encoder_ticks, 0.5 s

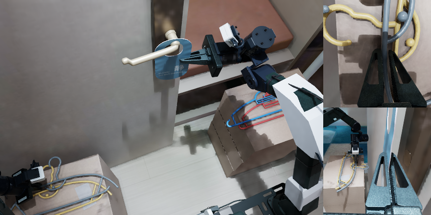R joints 6 118 -89 -46 73 16, 441 -129 521, 19 98 9, 98 -19 0, 2. L joints 22 143 -102 58 -19 111, 382 433 122, -3 -35 -94, -100 -3 4, 7. Camera 78 87 1119, 39 -16 -91, -38 -93 0
2114,3394,1033,1527,2873,2231,2,2296,3677,883,2705,1828,3311,7

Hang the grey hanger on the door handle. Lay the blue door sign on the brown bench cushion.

2153,3279,1131,1628,2684,2135,0,2301,3631,854,2776,1828,3315,0
